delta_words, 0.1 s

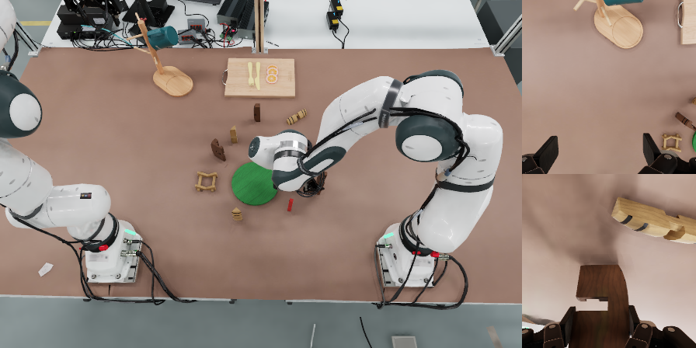R 215 1051 491, 70 71 0, 1 -1 100, 60. L -487 627 822, -3 100 -4, 100 2 -5, 90. Camera 1123, -1 90 44, 100 1 0

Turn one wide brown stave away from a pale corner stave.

R right 4 up 21 near 5 tipnear 1 ccw 7 tipleft 1 close 40 L right 0 open 1
